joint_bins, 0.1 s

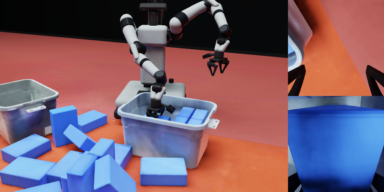R joints -43 -28 -46 -29 -35 54 -59, 551 88 202, 1 0 -100, 96 -27 1, 67. L joints -43 129 -56 -125 -25 -44 -39, 245 429 416, 0 0 -100, -76 64 0, 89. Torso joints 40. Base. Camera 1973 256 875, -93 -15 -34, -16 99 0

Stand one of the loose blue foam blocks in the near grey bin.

128 128 128 128 128 128 128 73 128 128 128 128 128 128 128 253 128 128 128 128
